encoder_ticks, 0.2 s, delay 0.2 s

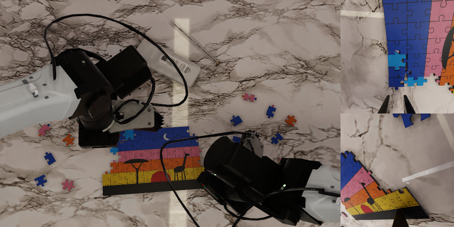R joints 65 94 42 -9 -2 100, 152 -83 17, 19 44 -88, -54 -70 -47, 0. L joints -51 118 83 -56 1 36, 240 108 26, -1 -1 -100, -100 -6 1, 16. Camera -2 -4 859, 32 -1 -95, 2 -100 2
2783,3123,2522,1949,2029,3185,0,1470,3387,2994,1414,2062,2463,16

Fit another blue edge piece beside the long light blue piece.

2777,3129,2525,1928,2045,3189,0,1470,3395,2997,1412,2061,2462,16
